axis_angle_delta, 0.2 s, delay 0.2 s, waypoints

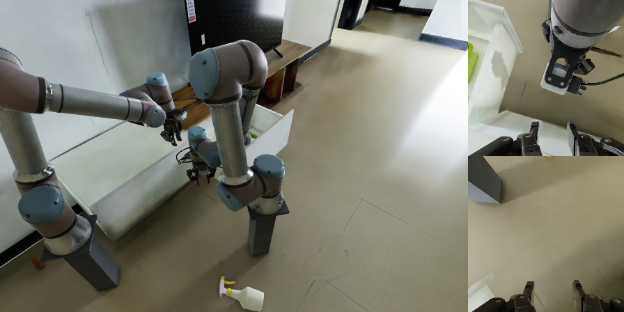R 220 -144 356, 0 0 -100, -6 100 0, 47. L 333 -49 541, -8 -9 -99, -80 60 1, 36. Camera -603 -117 1314, 70 -16 -69, -22 -98 0

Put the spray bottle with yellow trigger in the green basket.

right position: -14.6 3.3 -5.0; rotation: -0.01 0.18 0.98 21.2; gripper: 4.7
left position: 0.0 0.0 0.0; gripper: 3.6
